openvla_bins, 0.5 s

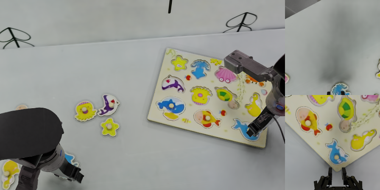R 274 77 833, 0 45 90, 81 -53 26, 21. L -175 176 790, 0 44 90, -94 -30 14, 24. Camera 847, 0 -44 -90

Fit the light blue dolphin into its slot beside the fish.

135 124 111 128 128 129 77 128 128 128 128 128 128 86
